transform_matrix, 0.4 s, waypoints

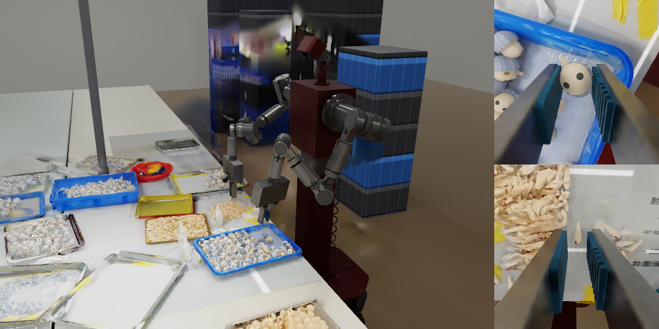R 387 -56 33, 0 0 -100, 4 -100 0, 14. L 373 277 66, 15 -15 -98, -92 -39 -8, 22. Camera 942 1681 839, -32 -88 -34, -94 34 0
right matrix: 0.999 0.038 -0.001 0.387 0.038 -0.999 0.000 -0.056 -0.001 0.000 -1.000 0.033; gripper: 0.014
left matrix: 0.367 -0.919 0.145 0.373 -0.910 -0.387 -0.150 0.277 0.194 -0.077 -0.978 0.066; gripper: 0.022

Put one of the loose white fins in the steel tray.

right matrix: 0.999 0.035 -0.002 0.386 0.035 -0.999 -0.003 -0.057 -0.002 0.002 -1.000 0.015
left matrix: 0.366 -0.919 0.145 0.373 -0.910 -0.386 -0.150 0.277 0.193 -0.077 -0.978 0.066; gripper: 0.015
